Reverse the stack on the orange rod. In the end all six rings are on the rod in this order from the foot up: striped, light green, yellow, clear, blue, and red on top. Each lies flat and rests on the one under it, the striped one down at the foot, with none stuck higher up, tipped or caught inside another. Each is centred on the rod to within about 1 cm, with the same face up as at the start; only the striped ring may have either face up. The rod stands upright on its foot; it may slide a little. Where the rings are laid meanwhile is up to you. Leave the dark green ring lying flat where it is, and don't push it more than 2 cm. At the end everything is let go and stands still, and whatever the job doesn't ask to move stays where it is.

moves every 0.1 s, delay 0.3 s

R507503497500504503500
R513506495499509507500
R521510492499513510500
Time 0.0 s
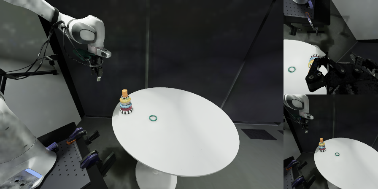C529 R414558412471595507434475570088e381455308

R523510493499514511500
R522510493499515511500
R522509492499515512500
R523510492499515512500
R523509492500515512500
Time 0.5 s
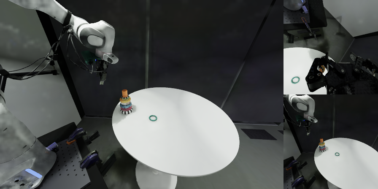C529 R423562409460591512453468583088e386455311

R523509493500515511500
R522509493499515511500
R523510493499515512500
R524510493499514512500
R525510492499515511500
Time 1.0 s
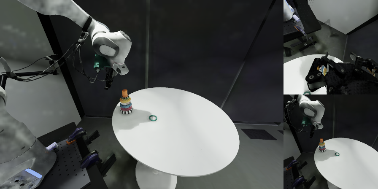C529 R435568404447581524486464592088e394457316

R523508493499515511500
R523508493500515511500
R524509492500515512500
R525510493499515512500
R524510493499515512500
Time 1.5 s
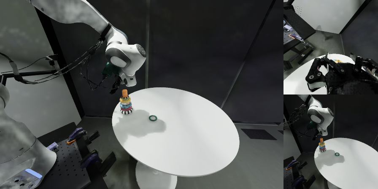C529 R446573400440571536516466593088e403459320

R524510494499515511500
R524510493500515511500
R524510493500515511500
R524511494500515511500
R523512495499514511500
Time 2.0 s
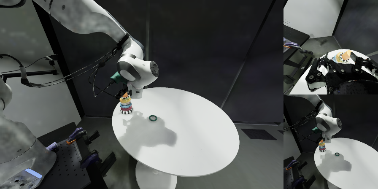C529 R458578396439560552548475584088e413464323

R521512497499513510500
R514508498500509507500
R510507500500507505500
R508507502500507505500
R509509503500507505500
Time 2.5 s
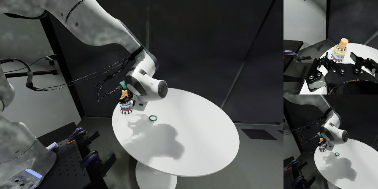C529 R470585393445549568573489567088e424470325

R508509501500506504500
R507505501500504503500
R504504503500504503500
R501505505500504503500
R499506505500505503500
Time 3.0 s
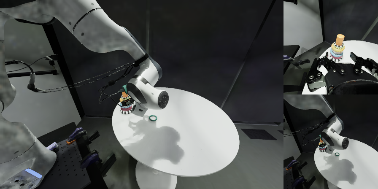C529 R474589393449545573581496559088e428473326

R500505504499504502500
R500502502
hold
hold
hold
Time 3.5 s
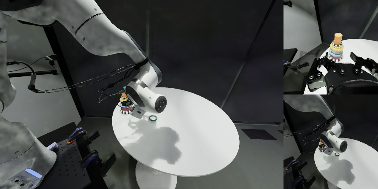C529 R474592394452543576585501553088e429474326

hold
R498500506500500500493
R494502512500500500493
R489504520500500500495
R486506524
R486506525
R488505521
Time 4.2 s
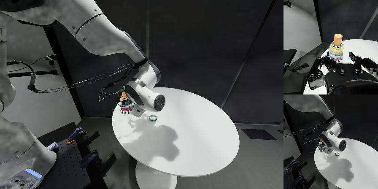C529 R472592398452543576585501553080e428474327

R492504515
R494503512
R495503510
R494503510
R496503508
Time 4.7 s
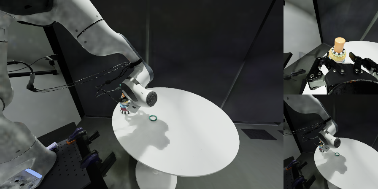C529 R466594408452543576585501553082e426474331

R497502506
R499502503
R498502504
R497502505
R496502507
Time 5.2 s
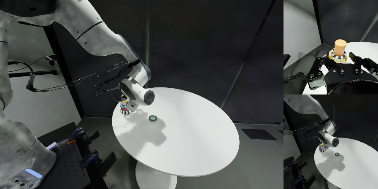C529 R464595412452543576585501553082e426474332

R498502504
hold
R501501499500500500470
R500501500500500500470
R500501500500500500472
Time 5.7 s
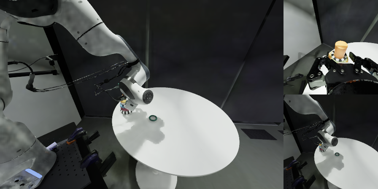C529 R463595415452543576585501553082e425474333

R500501500500500500481
R500501500500500500489
R500501500500500500489
R500493500500500500489
R500486500
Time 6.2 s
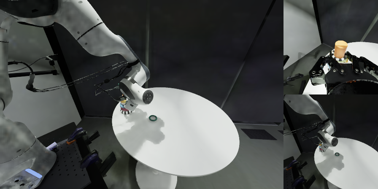C529 R463595414452543576585501553062e425474333

R500470500
R499459499
R498458498
R498464498
R497478498
R498485498
R498493498
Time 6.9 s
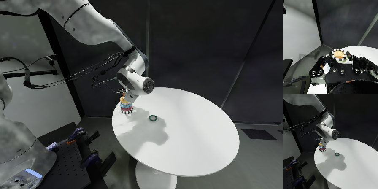C529 R463581415452543577585500553062e419468328

R498496499
R498499499
R498499499
R499499499
R499499499
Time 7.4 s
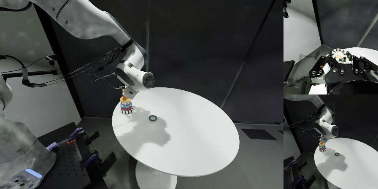C529 R463574415452543577585501553062e415465325

R499499499
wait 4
R502500495
R504499490
R509499479
R512499472
R514501467
R513502467
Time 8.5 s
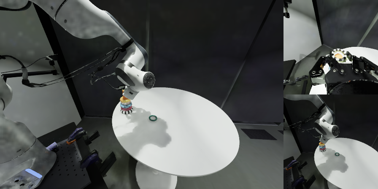C529 R463574413452543576585501553062e415465325

R511502474
R511510476
R512517476
R511519477
R509523482
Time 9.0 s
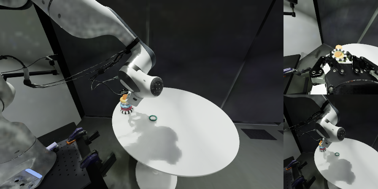C529 R470575396452543577585501553062e418466321

R506529488
R505532492
R505533495
R505531499
R502531500
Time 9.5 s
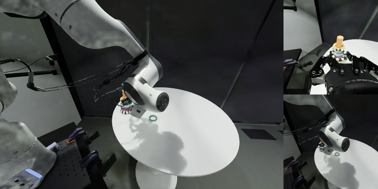C529 R474587387452543576585501553062e426471322

R502534501
R503534501
R503532502
R503532503
R503528502
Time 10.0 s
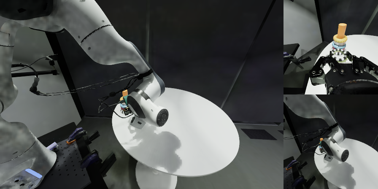C529 R475601385451543576585502553062e434478326

R503525501
R502517501
R503513502
R502512502
R502514502
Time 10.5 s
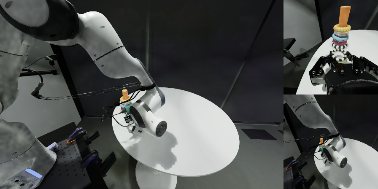C529 R475616385451543576585502553062e441488329

R502512502
R503509502
R502505501
R502507501
R502508501
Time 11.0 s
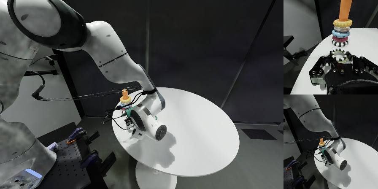C529 R475622385451543576585501553062e444492330

R502509502
R501506502
R502502502
R502501501501500499526
R502501501501500499526
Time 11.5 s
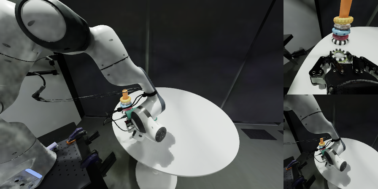C529 R475625385451543576585502553062e445494331

R501501501501500500525
R501501501500501500517
R501501500500501500508
hold
hold
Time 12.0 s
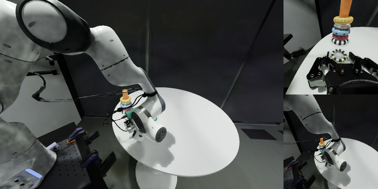C529 R475625385451543576585501553084e446494330

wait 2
R500493500
R500486500
R498476511
R495473520
R493482522
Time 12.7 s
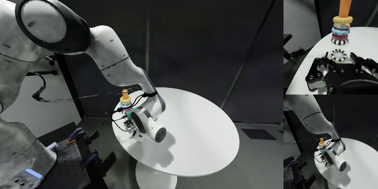C529 R475625385452543577585501553088e446494330

R495493516
R497499509
R499498507
R499498508
R499498506
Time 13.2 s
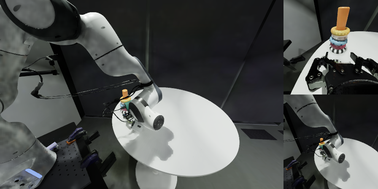C529 R473616394452543576585500553088e440487331

R499498506
R499498506
R499498508
R499499505
R500499502
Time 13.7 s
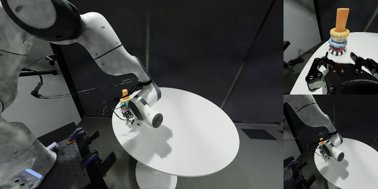C529 R473615397452543577585500553088e440487332

hold
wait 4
R497502505
R494505510
R490509518
R489511520
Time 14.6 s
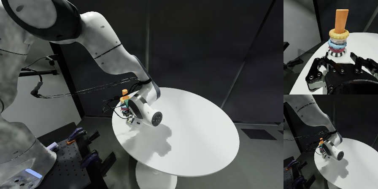C529 R472615398452543577585501553088e439487333

R491509516
R494506512500501500500
R496504509
R495504509
R496504508
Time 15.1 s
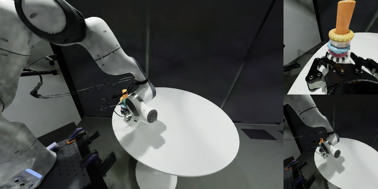C529 R468618406452543576585501553088e438488336

R497504507
R498503504
R498503505
R498502506
R497502507
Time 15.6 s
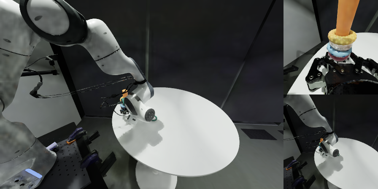C529 R465619410452543577585501552088e438489337

R498502504
R500502501
R500502500501501500489
R500501500501501500489
R500502500500500500489
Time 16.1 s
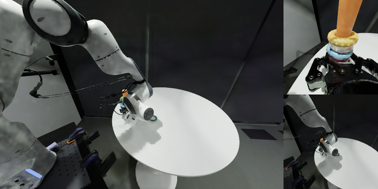C529 R464619412452543577585501552088e437489338

hold
hold
hold
hold
hold
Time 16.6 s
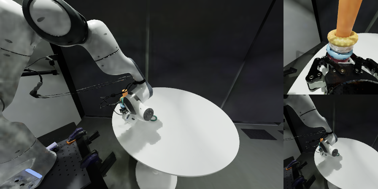C529 R464619412453543577585501552087e437488338

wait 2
R500494500
R500486500
R500467500
R500451500
R499443500
R498444499
R497446499
R498445499
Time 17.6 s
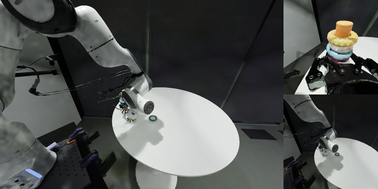C529 R465606412453543577585501552087e432481334

R498452498
R498459498
R497473499
R498480500
R498490500
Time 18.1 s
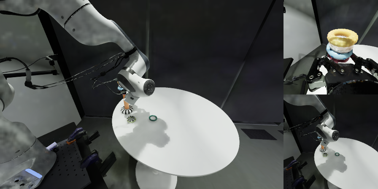C529 R465581412453543577586501552087e419468326

R499495499
R499498499
R499497499
R499497500
R499497500
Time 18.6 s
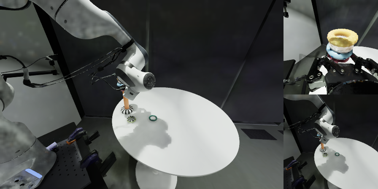C529 R465575412453543577586501552087e416465324

R499498500
R499498500
hold
hold
hold
R505500503
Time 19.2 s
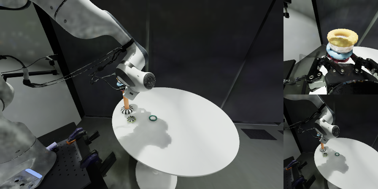C529 R464574412453543577585501552087e416465324

R511500506
R523500513
R530502517
R534502519
R533501519
R530500517
R530504517501499500490
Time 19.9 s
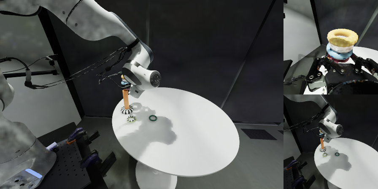C529 R473574417453543577586501552087e421469327

R530509517
R530511517
R524518515
R520525512
R517529510
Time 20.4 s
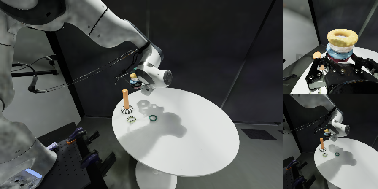C529 R487576425453543577585500552087e430478333

R514532507
R508532505
R505533504
R504534504
R504534503
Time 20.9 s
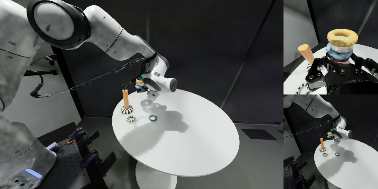C529 R496590431452543576585501553087e440492338

R503534501
R503534502
R503531502
R502527502
R502517502
